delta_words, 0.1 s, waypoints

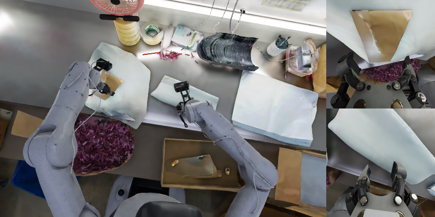R 167 1005 218, -10 94 33, 96 0 27, 61. L -253 993 290, 3 100 8, 89 1 -45, 120. Camera 1071, 6 98 19, 100 -6 0

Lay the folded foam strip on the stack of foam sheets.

R down 5 near 1 tipaway 1 close 1 L right 1 down 8 tipaway 0 open 1
